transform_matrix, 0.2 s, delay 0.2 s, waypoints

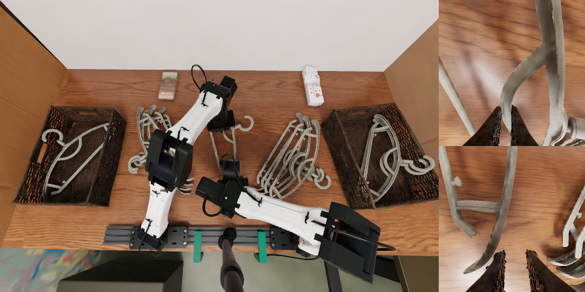R 198 -24 77, 50 -16 -85, 3 -98 21, 17. L 399 22 77, -3 -14 -99, 13 -98 13, 11. Camera 61 31 791, 36 1 -93, 1 -100 -1
right matrix: 0.865 0.029 0.501 0.198 0.128 -0.978 -0.164 -0.024 0.485 0.206 -0.850 0.077; gripper: 0.017
left matrix: 0.990 0.134 -0.031 0.399 0.129 -0.982 -0.136 0.022 -0.049 0.131 -0.990 0.077; gripper: 0.011

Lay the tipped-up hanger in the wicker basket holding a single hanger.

right matrix: 0.829 0.002 0.559 0.205 0.103 -0.983 -0.150 -0.025 0.550 0.183 -0.815 0.097; gripper: 0.018
left matrix: 0.991 0.133 -0.019 0.401 0.128 -0.980 -0.151 0.022 -0.038 0.148 -0.988 0.113; gripper: 0.000
